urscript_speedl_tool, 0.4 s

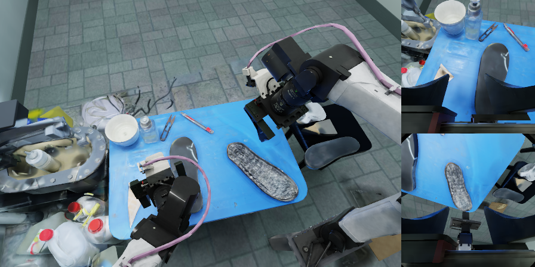R 200 506 286, -14 97 20, 81 0 59, 87. L -120 607 174, -39 45 80, 90 2 43, 87. Camera 860, 0 88 47, 100 0 0

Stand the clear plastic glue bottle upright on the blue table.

speedl(in_tool([0.012, -0.056, 0.093, 0.04, -0.14, -0.16]), a=5) # right
rq_move(0) # right
speedl(in_tool([0.014, -0.105, 0.052, -0.01, 0.06, 0.00]), a=5) # left
rq_move(0) # left
